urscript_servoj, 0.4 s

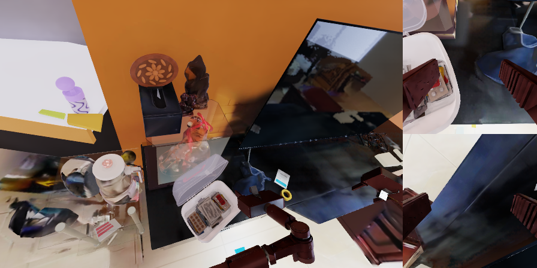R joints 18 25 29 -115 79 97 -90, 397 -423 221, 2 -2 -100, 69 72 1, 91. L joints 2 77 -13 -106 -2 96 -81, 505 153 145, 66 6 -74, 9 -100 0, 68. Camera 287 535 865, 60 -25 -76, -18 -97 18
servoj([0.3105, 0.4337, 0.5038, -2.0079, 1.3815, 1.6957, -1.5688]) # right
rq_move(2) # right
servoj([0.0408, 1.3359, -0.2301, -1.8526, -0.0412, 1.6841, -1.4151]) # left
rq_move(65) # left

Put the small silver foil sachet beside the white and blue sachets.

rq_move(0) # right
servoj([0.1622, 1.2253, -0.3257, -1.9532, 0.0518, 1.8378, -1.5424]) # left
rq_move(67) # left
